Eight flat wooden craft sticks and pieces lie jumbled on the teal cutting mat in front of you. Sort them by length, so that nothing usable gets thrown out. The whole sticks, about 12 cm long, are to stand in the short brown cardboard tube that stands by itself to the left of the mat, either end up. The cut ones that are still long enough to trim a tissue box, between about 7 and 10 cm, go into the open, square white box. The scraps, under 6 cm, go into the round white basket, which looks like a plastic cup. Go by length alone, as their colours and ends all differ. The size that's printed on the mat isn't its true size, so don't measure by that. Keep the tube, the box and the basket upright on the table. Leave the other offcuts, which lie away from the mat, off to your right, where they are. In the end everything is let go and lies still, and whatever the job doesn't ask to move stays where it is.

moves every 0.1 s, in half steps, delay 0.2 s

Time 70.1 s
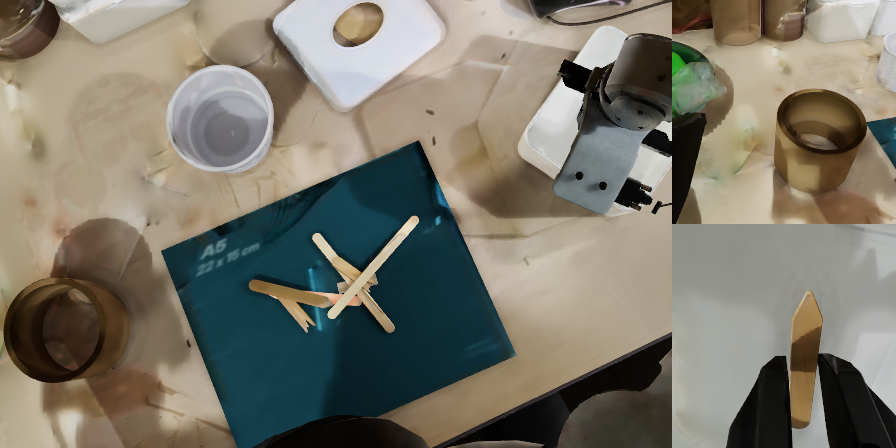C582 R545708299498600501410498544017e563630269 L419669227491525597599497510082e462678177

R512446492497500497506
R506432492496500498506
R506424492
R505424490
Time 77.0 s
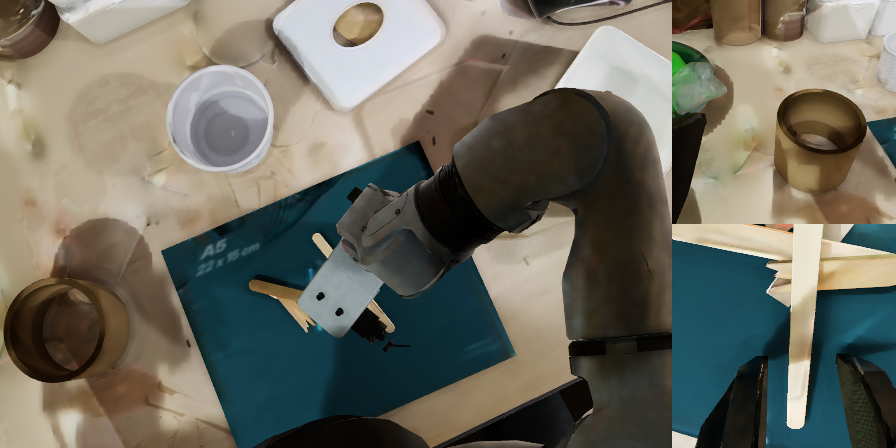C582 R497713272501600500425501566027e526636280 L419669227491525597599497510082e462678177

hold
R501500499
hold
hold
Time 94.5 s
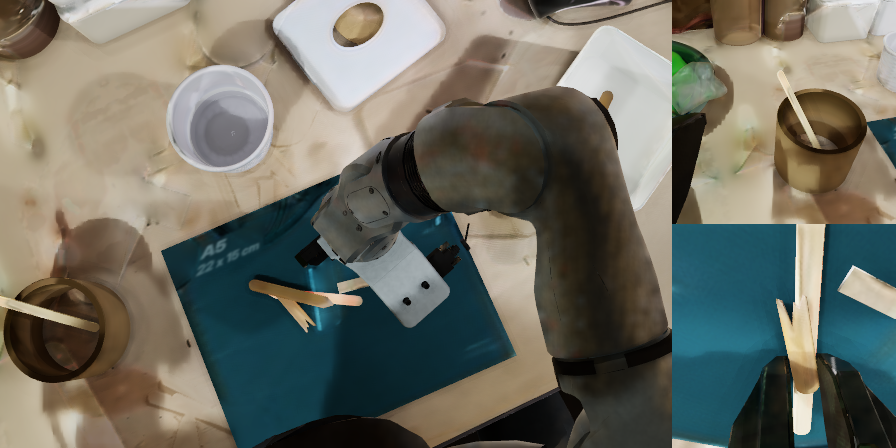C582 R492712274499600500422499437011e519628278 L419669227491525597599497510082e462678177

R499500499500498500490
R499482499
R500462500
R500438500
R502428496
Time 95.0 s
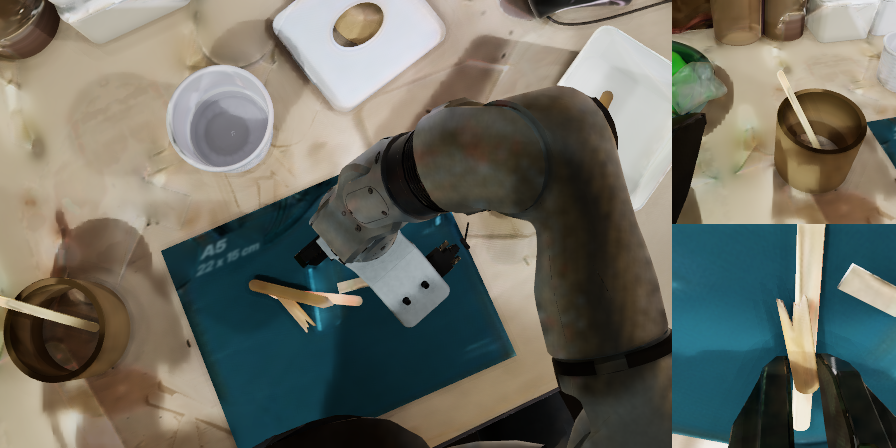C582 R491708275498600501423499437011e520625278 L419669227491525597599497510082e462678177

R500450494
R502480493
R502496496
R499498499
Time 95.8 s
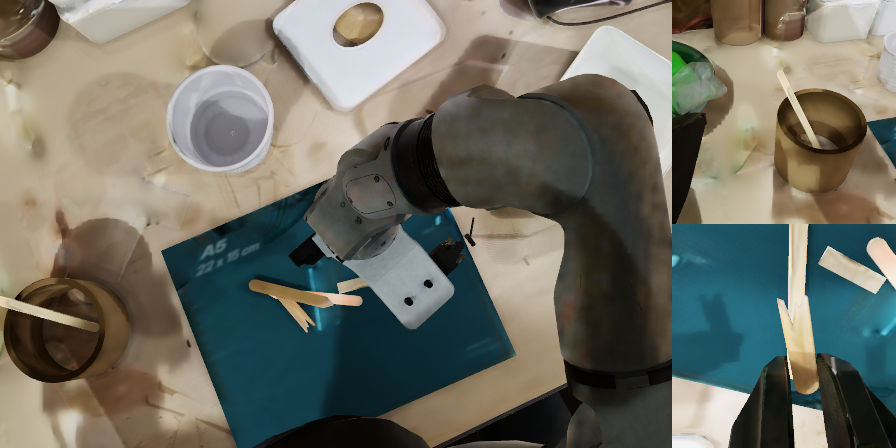C582 R492701274499600500423499436011e522619277 L419669227491525597599497510082e462678177

R459488541515504516490
R443482553522504521490
R437480558525502524490
R449482548520500519490
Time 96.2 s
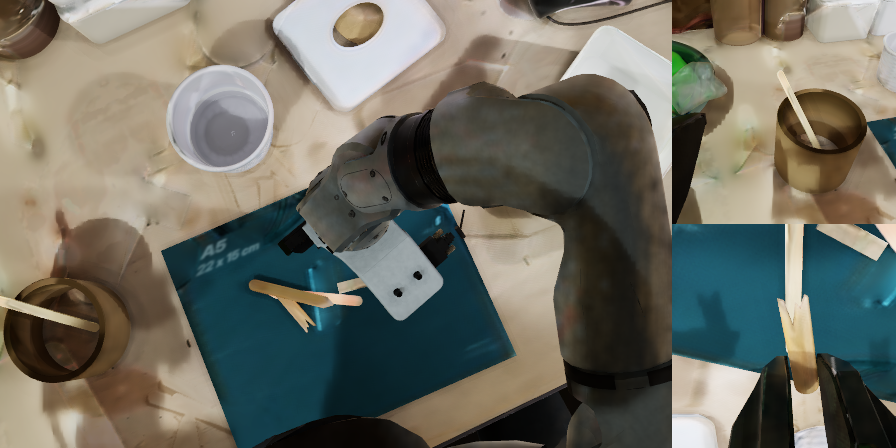C582 R486699280491599508421498439010e521619277 L419669227491525597599497510082e462678177

R449478548520498522490
R443472550522498524490
R447472546519498521490
R446468545520498522490
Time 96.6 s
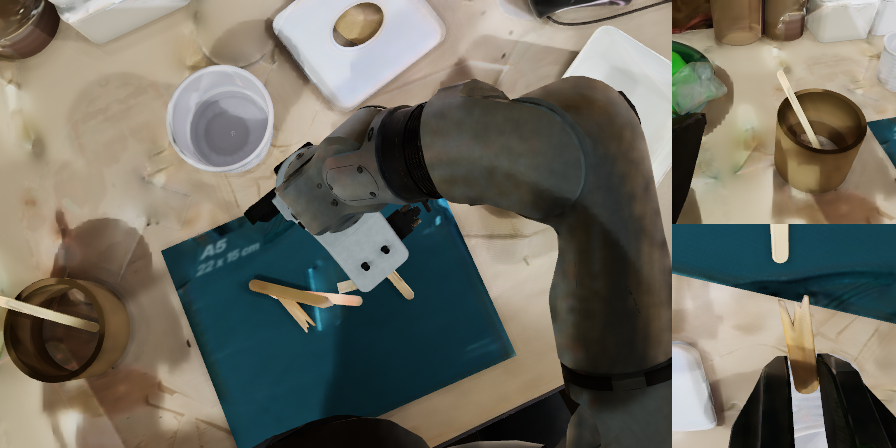C582 R478696287481597518421496439010e520619277 L419669227491525597599497510082e462678177

R443462547522496524490
R447464540522496521490
R443476544522496521490
R436486548522496524490
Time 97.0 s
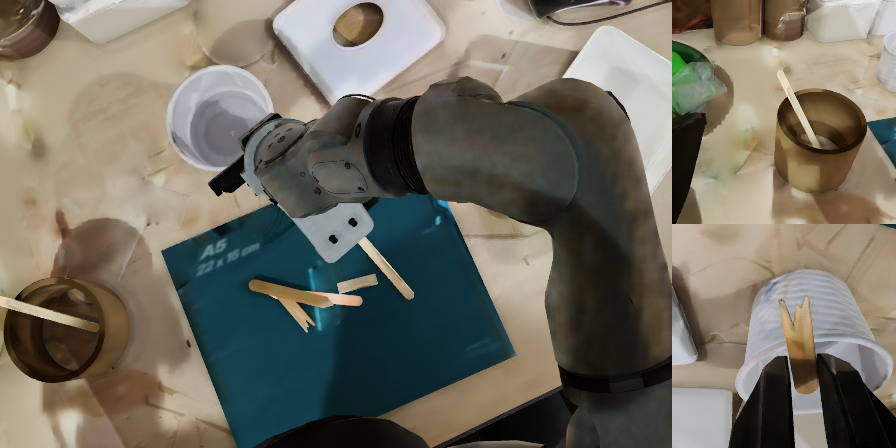C582 R470691294469591528422493437010e519619276 L419669227491525597599497510082e462678177

R449490542518496519490
R466518534512498510490
R476550525508498506490
R479562525507500505490
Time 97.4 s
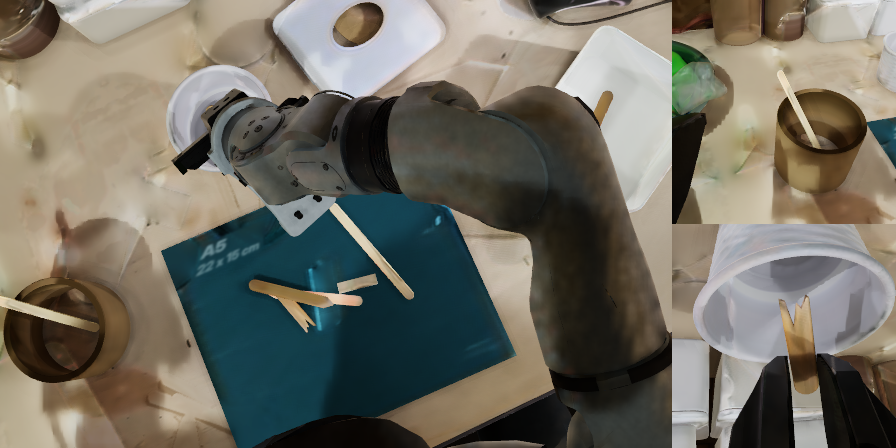C582 R461691299460585534424491435010e515623276 L419669227491525597599497510082e462678177

R482554530507500505490
R483550529506500503490
R489536524
R495520521507500499490
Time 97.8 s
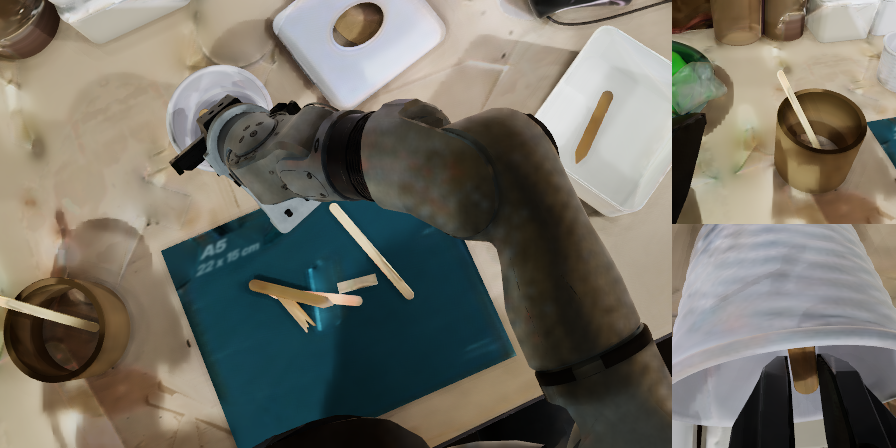C582 R458704301459584534425489435010e511633275 L419669227491525597599497510082e462678177

R499504514506500500514
R502500509504498499505
R506478503
R510458499
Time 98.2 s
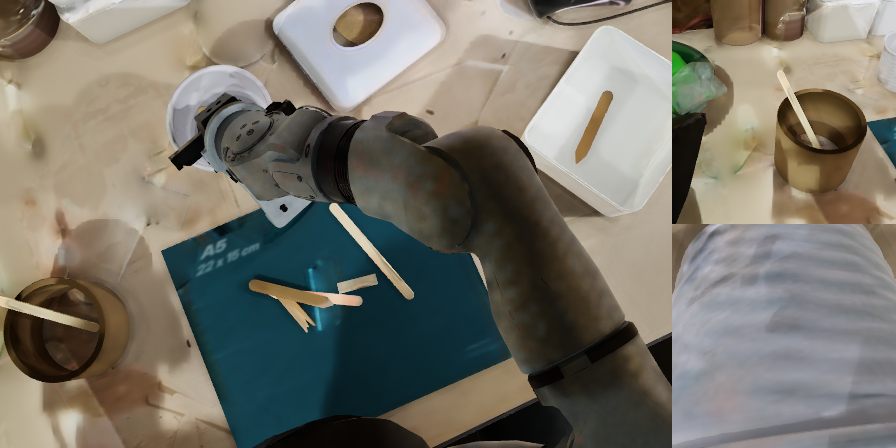C582 R457706302458584535424490435017e510634275 L419669227491525597599497510082e462678177

R513434491503498500506
R513422482500498500506
R515416478
R517416474
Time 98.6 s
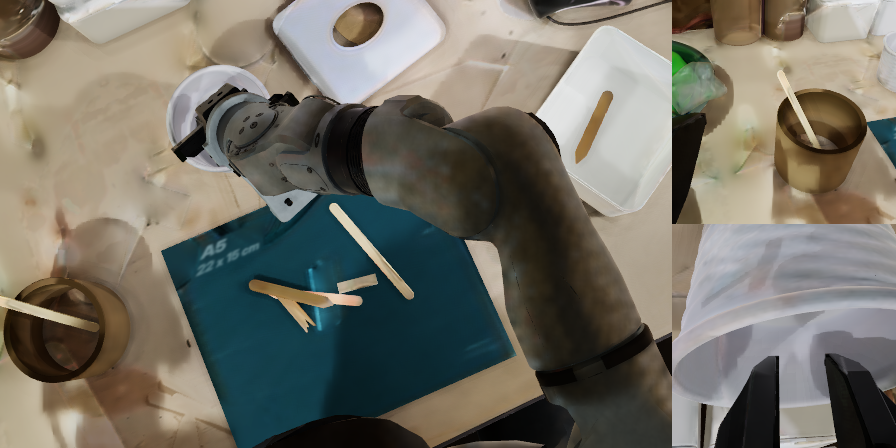C582 R460693302458583537425491435020e514626276 L419669227491525597599497510082e462678177

R511450479
R503482486
R500500494
hold
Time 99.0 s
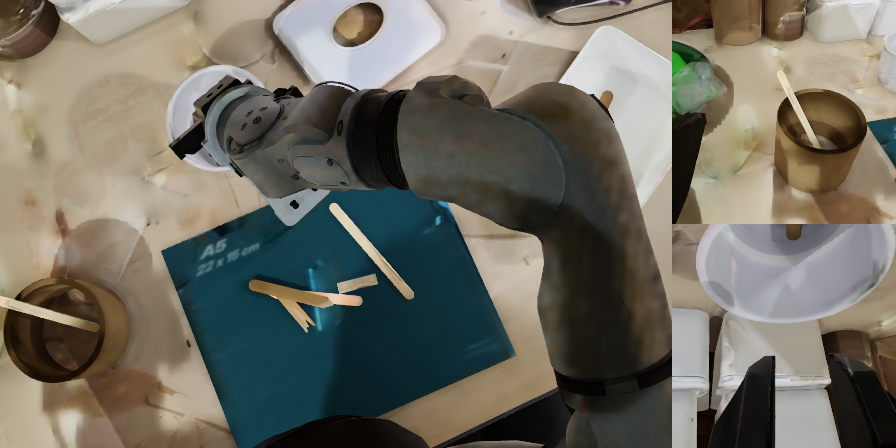C582 R462685300459584536425491435020e517618276 L419669227491525597599497510082e462678177

hold
R497496503
R497496503
R497496503
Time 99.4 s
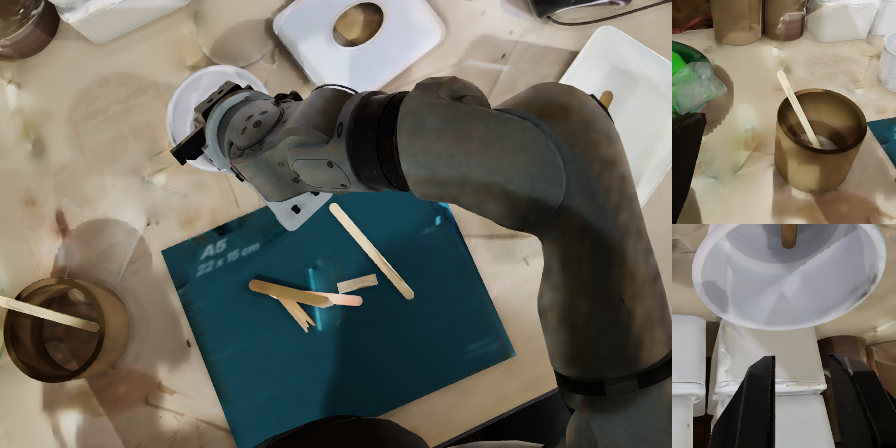C582 R461685299458584536425491434020e517619276 L419669227491525597599497510082e462678177

R499498501
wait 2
R531538474488500484500e499504501
R607608409457498447500e494516503
R683652347430496415500e491526505
R646608378446496436500e494520503
R617562406458498452500e497514503
R563528450477500475500e499508501
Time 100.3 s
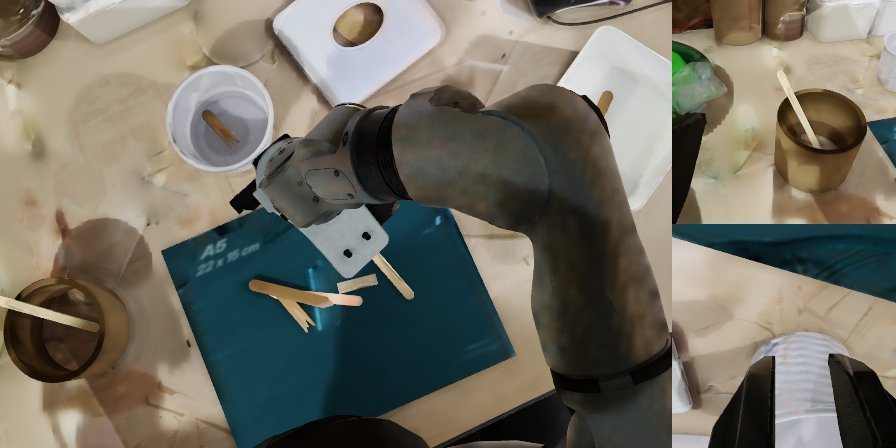C582 R483703281491599507425498434020e516621276 L419669227491525597599497510082e462678177

R539518469485500484500
R518510487495500494500
R513508491497500494500
R512508492
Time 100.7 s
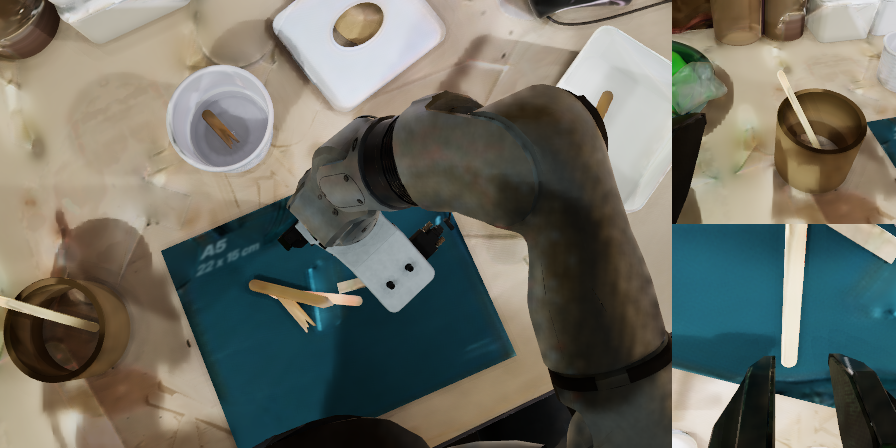C582 R488705277498600501425499434020e516622276 L419669227491525597599497510082e462678177

R512508492
R510506493
R507504496
hold
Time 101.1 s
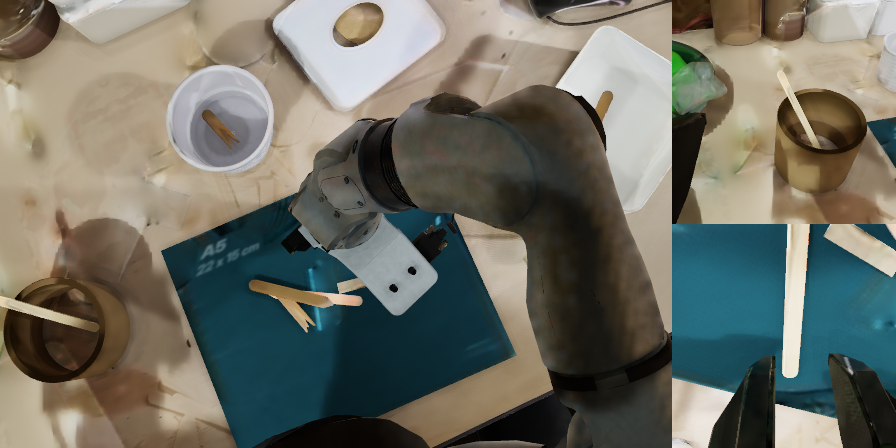C582 R489706276500600500425500434020e516622276 L419669227491525597599497510082e462678177

hold
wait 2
R500512500499502501507
R501522501499504501507
R501530504
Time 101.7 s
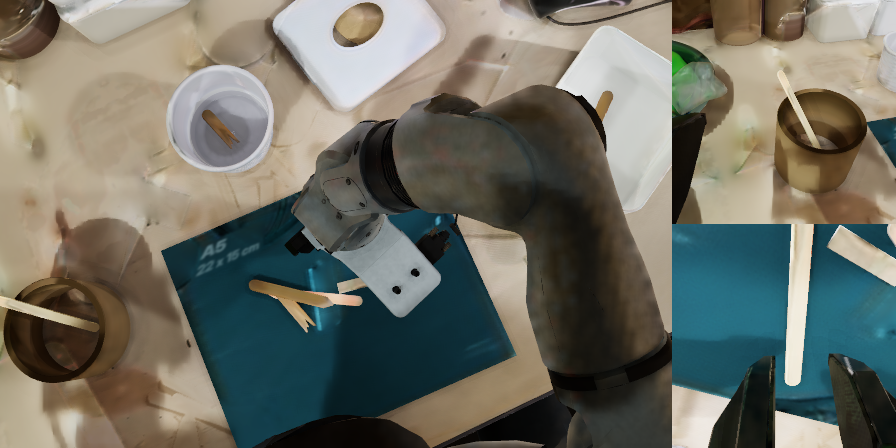C582 R490707276500600500424500435023e516623277 L419669227491525597599497510082e462678177

R498530507
R495526507
R495518507
R495510507503498500473
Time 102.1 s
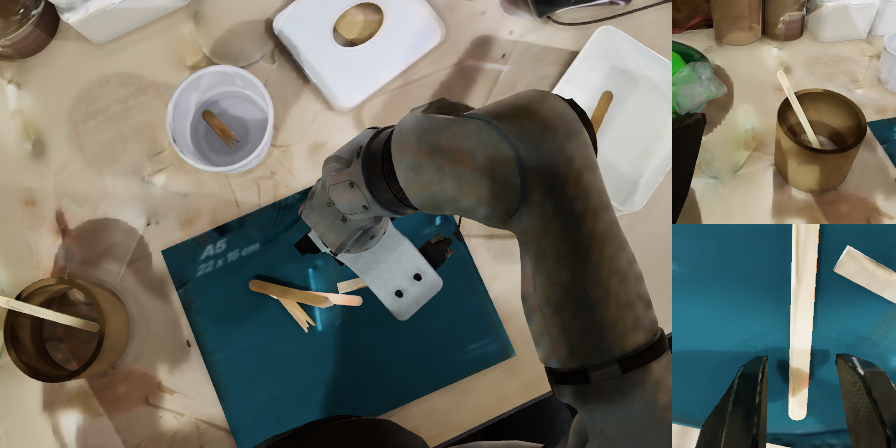C582 R490712275501600498423500436027e515627277 L419669227491525597599497510082e462678177

R498506507503500500473e507510505
R500500500
R500500500500500500507
R503500497497500500507
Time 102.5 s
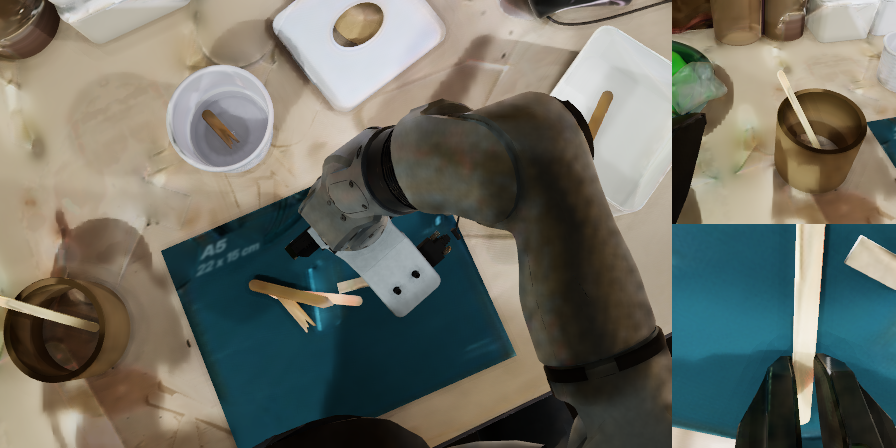C582 R490713276501600500423501437007e515628277 L419669227491525597599497510082e462678177

R500500497499500501506
R499502496
R497504497499498501487
R496504498498496504486
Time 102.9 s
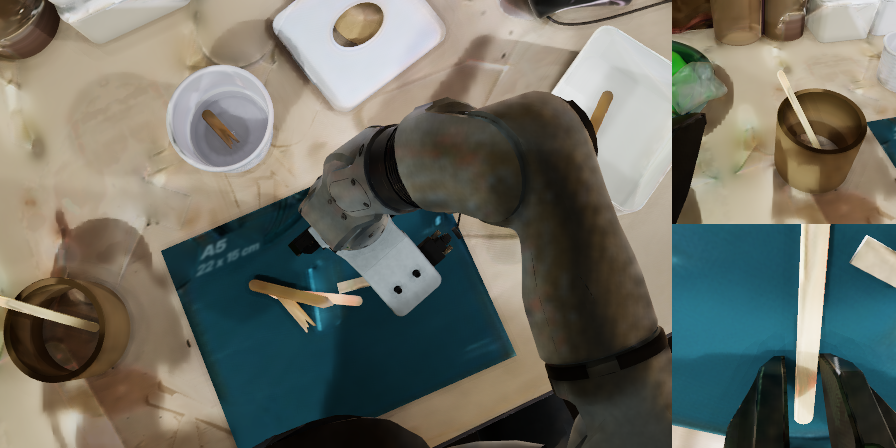C582 R491713276501600500422501437010e516628277 L419669227491525597599497510082e462678177

R501504499499496501493
R501504499499496501493
R499484496500498500493
R496462496
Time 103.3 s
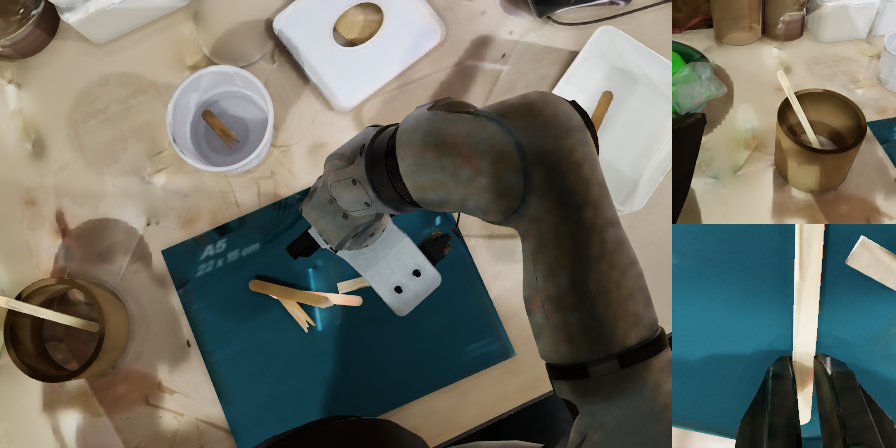C582 R490713276500600499423500436007e516627277 L419669227491525597599497510082e462678177

R496436496
R497424497
R500448494
R500478492
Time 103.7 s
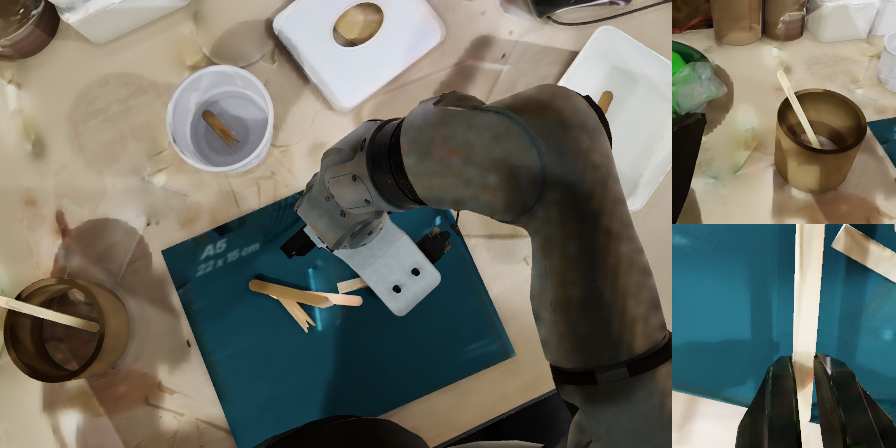C582 R490703276500600500423500436007e518622277 L419669227491525597599497510082e462678177

R500494494
R497494500
R496496501
R494496503
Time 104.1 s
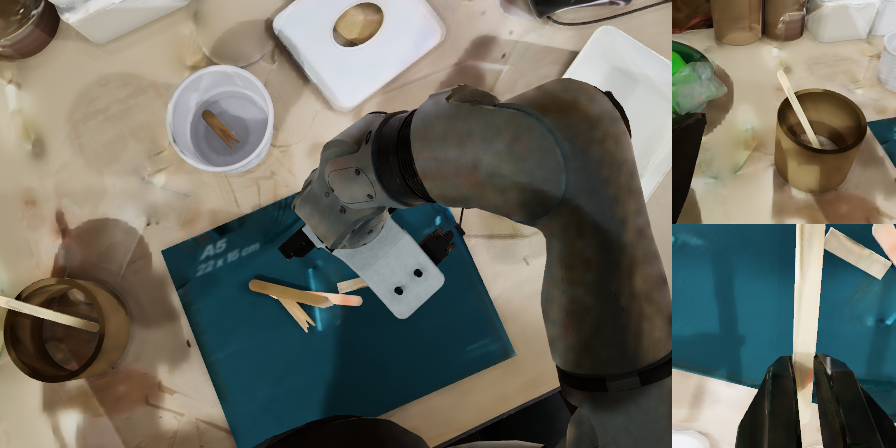C582 R490701275500600499423500436007e519619277 L419669227491525597599497510082e462678177

R496496501
R497496503
hold
hold
hold
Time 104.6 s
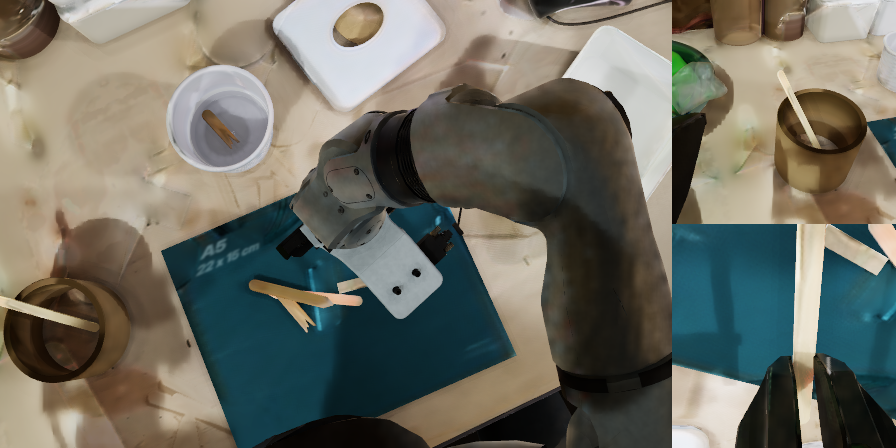C582 R490701275500600499424499435007e519619276 L419669227491525597599497510082e462678177

R474492507505496509493
R450484516512490519493
R428476523517486525493
R421474524520482528493
R436480519516486520493
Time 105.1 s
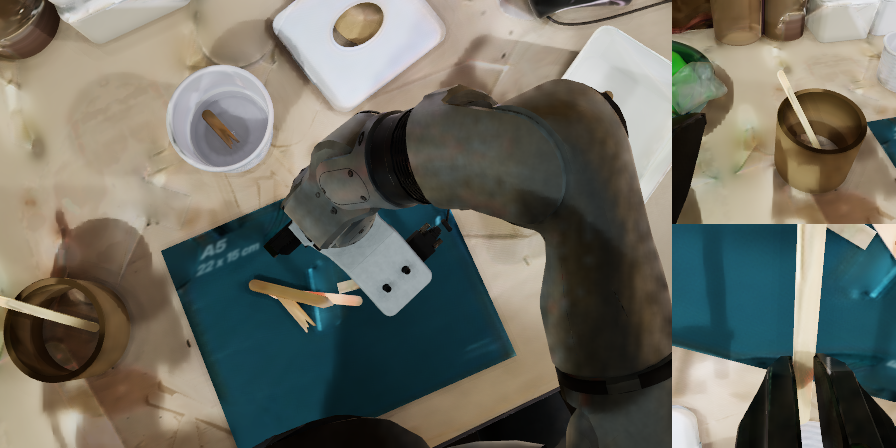C582 R484699277492600504426497433007e518618276 L419669227491525597599497510082e462678177

R433480516518484522493
R426476514517482525493
R437480512515484522493
R435478509513484523493
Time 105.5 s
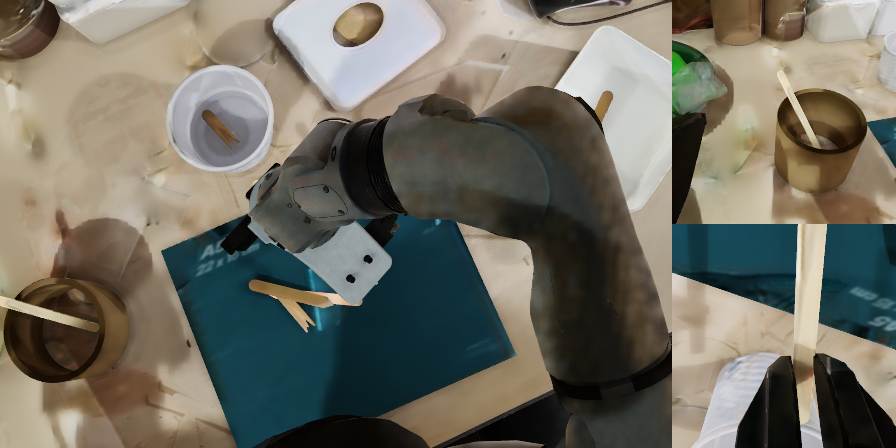C582 R472695280478597512433494426007e515618275 L419669227491525597599497510082e462678177

R426476503516480526493
R439480502515484522493
R434476499513482523493
R427474494513478526493
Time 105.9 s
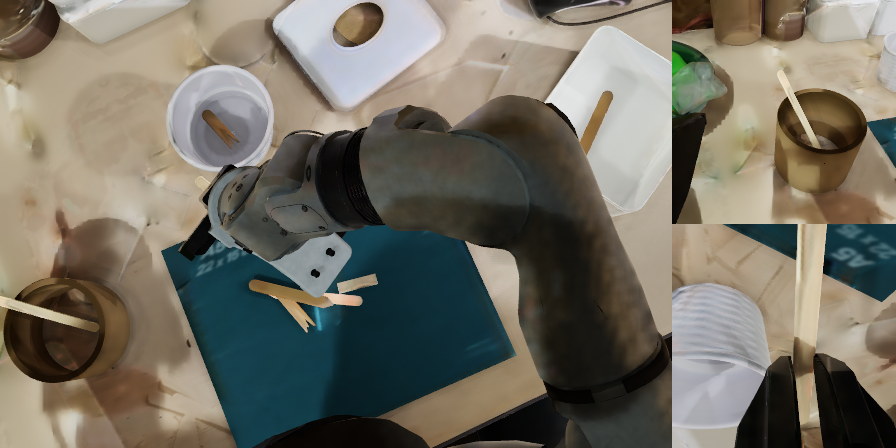C582 R461692281465592516441492419007e512618273 L419669227491525597599497510082e462678177

R439478496512482522493
R440474491513480523493
R433472483513476526493
R445476485511480520493
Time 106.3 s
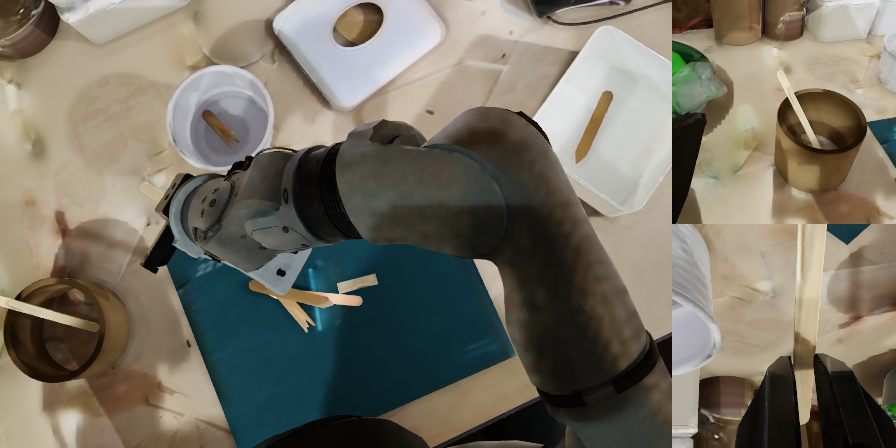C582 R450688279450585517453490412007e509619272 L419669227491525597599497510082e462678177

R443472482509478522493
R437470473510474523493
R447474478511480520493
R449470474509478522493
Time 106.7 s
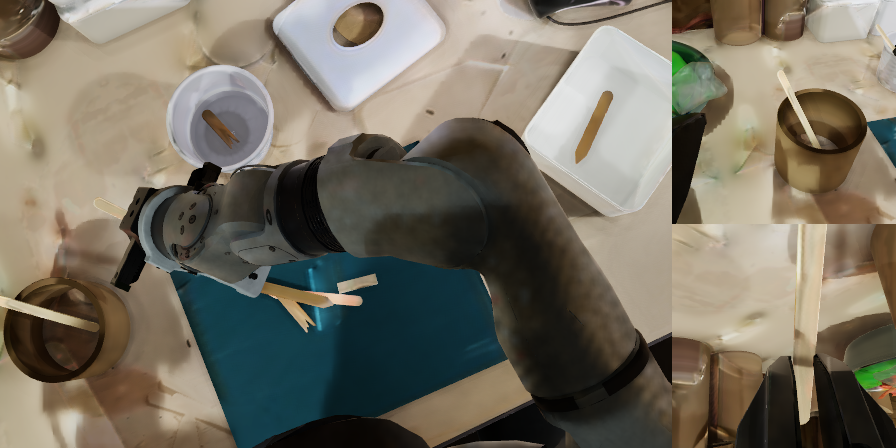C582 R441685275440579514465489407007e506620271 L419669227491525597599497510082e462678177

R443466465509474524493
R453472470509478519493
R455470466511476520493
R449466457510472523493
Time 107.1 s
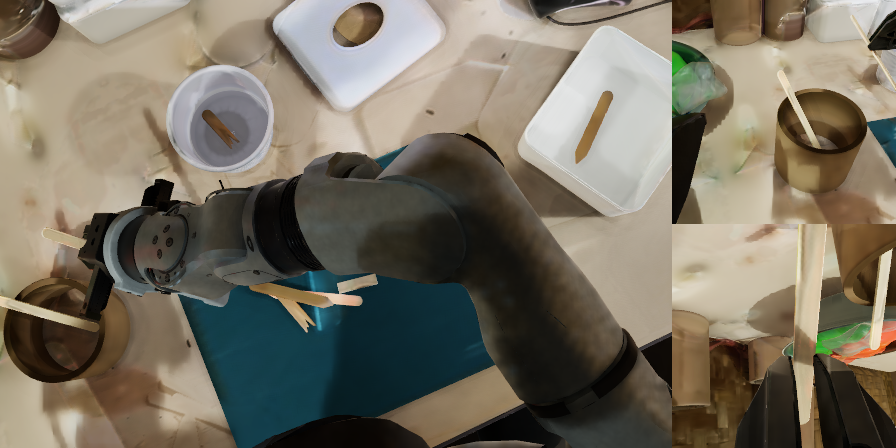C582 R433681270430571509478490403007e504621269 L419669227491525597599497510082e462678177

R460472466506478519493
R462468462508476520493
R460466450509470522493
R466472460508476517493
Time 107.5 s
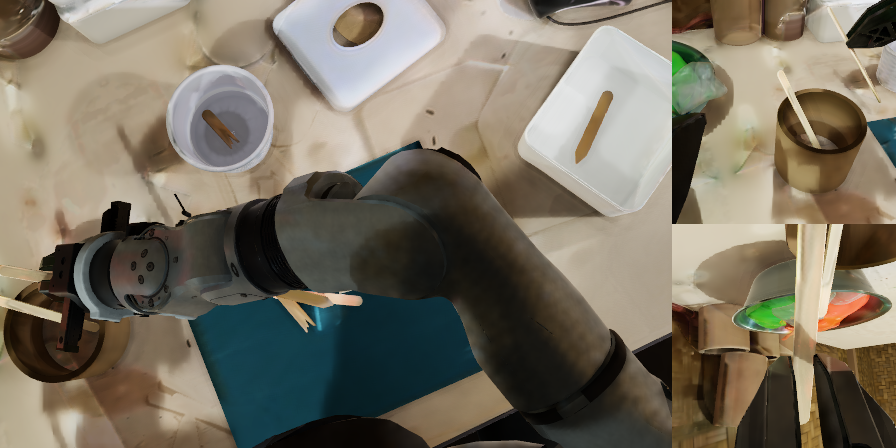C582 R427678264423563501492492401007e501622267 L419669227491525597599497510082e462678177

R465480456506476519493
R463486445506472521493
R465518448508474520493
R474548466506480516493
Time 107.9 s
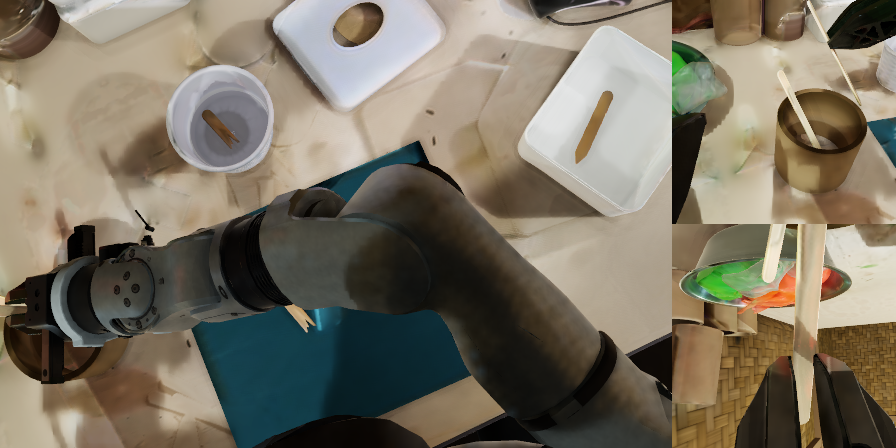C582 R420675253417554488511496401007e498626264 L419669227491525597599497510082e462678177

R484558485505488512493
R487554498505494509493
R493558504505496506493
R497544506506498503493
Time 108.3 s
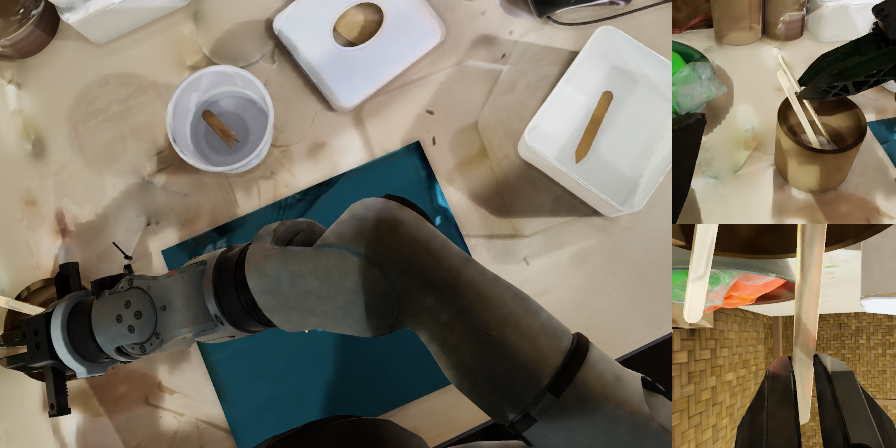C582 R418686249415550483518497402007e495636261 L419669227491525597599497510082e462678177

R497526508506498503493
R497508503504498502514
R499502499503498500508
R500476497503498500505
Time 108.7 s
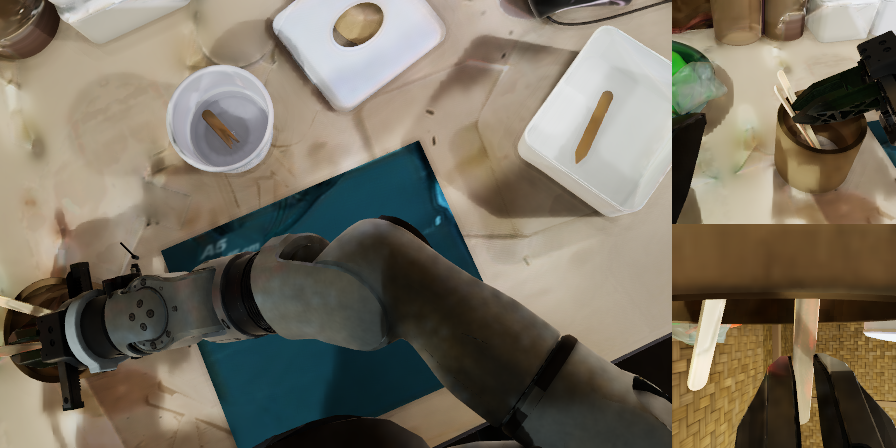C582 R417691250414549484518498402010e495640260 L419669227491525597599497510082e462678177

R502456496
R502428493499498501506
R502414493497500500506
R502406490
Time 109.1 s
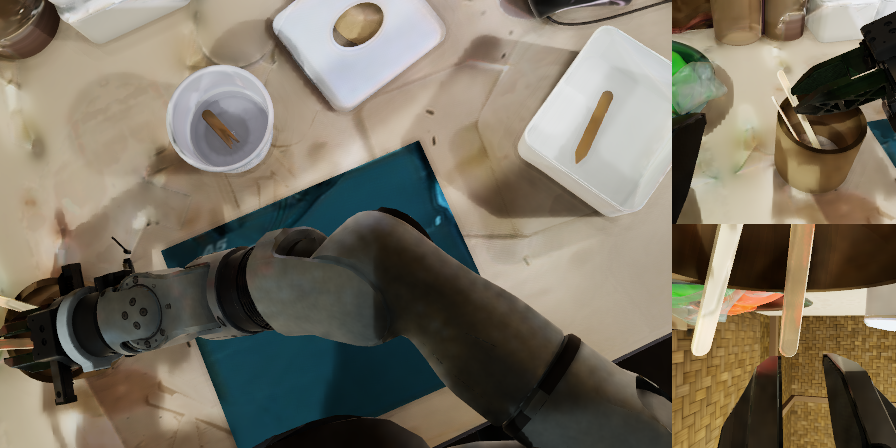C582 R417683250414549484519501402018e495634261 L419669227491525597599497510082e462678177

R503406492
R503444489
R502478490
R500498494
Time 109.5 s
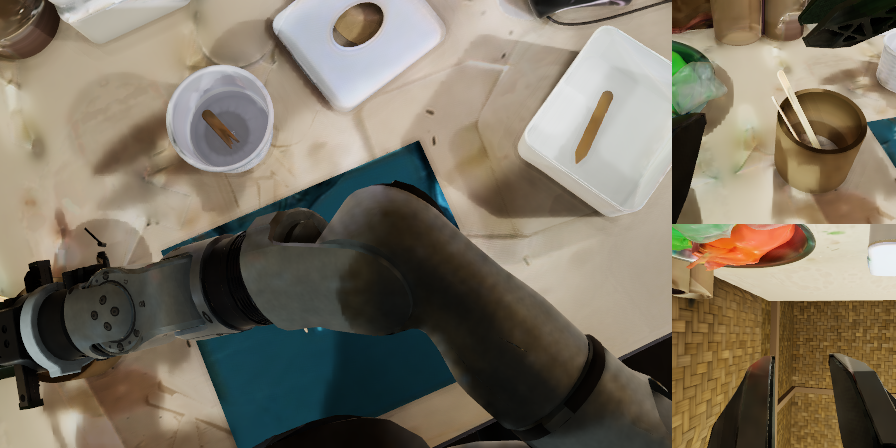C582 R417667250414549484519501402021e497623262 L419669227491525597599497510082e462678177

R499496499
R499496499
R499496499
R499496501
hold
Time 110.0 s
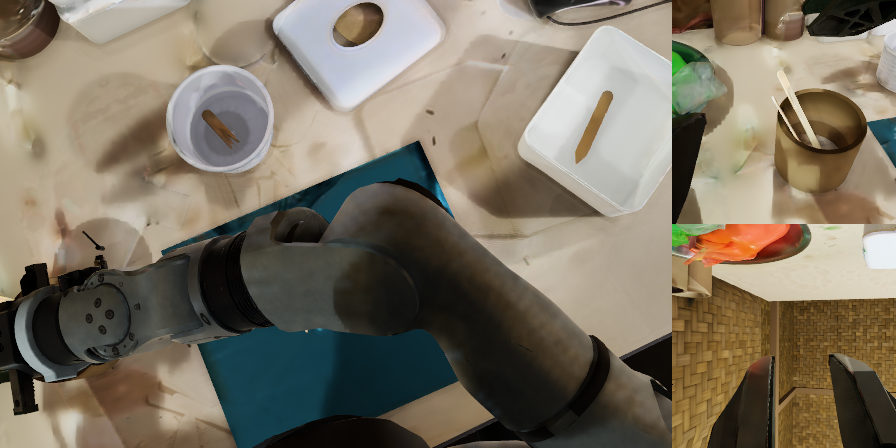C582 R417667249415549484519500402021e497621262 L419669227491525597599497510082e462678177

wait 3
R504508504500502497500e500502500
R515536513501506483500e499502499
R534574528500512465500e496504496
R561608542502520446500e493506493
R586626549501526434500e492508491
R611632550502530422500e489508488
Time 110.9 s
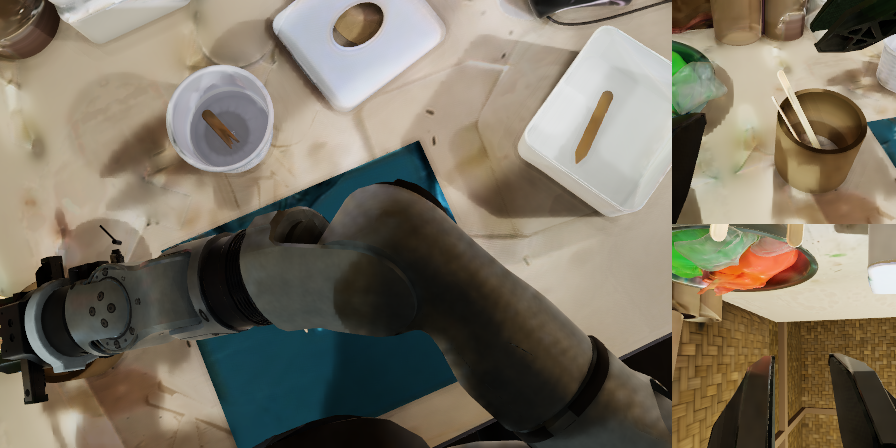C582 R422676253423562488513497401021e497622262 L419669227491525597599497510082e462678177

R631624548500532418500e488508487
R646608543500532418500e489508488
R649586534499530422500e490508490
R642562524499526428500e490508490
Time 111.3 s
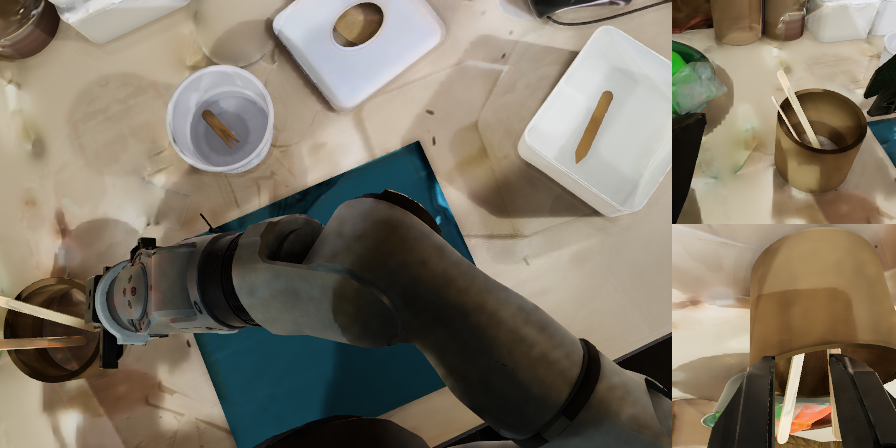C582 R442697260457590498493495400021e495623260 L419669227491525597599497510082e462678177

R627542516497524438500e492506488
R602526510498518450500e495504491
R569514507500512467500e496504496
R538506509502506482500e497502497
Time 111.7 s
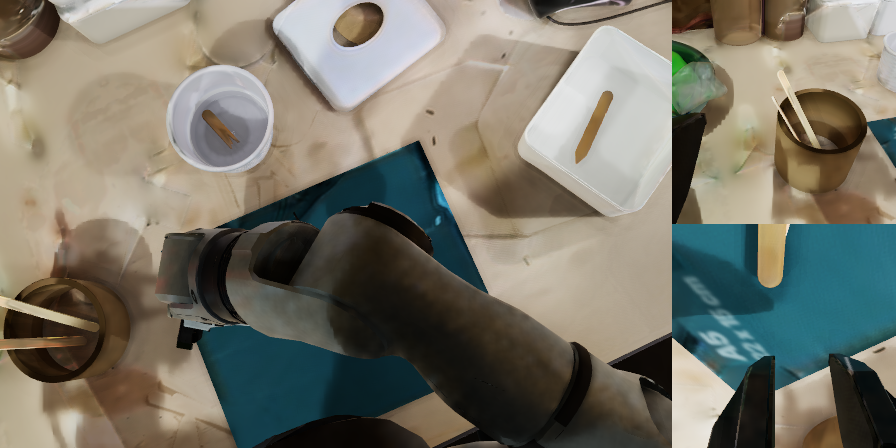C582 R463705262493600499478497402021e494624259 L419669227491525597599497510082e462678177

R521504508502504490500
R514504509503502494500
R511504509
R511504509
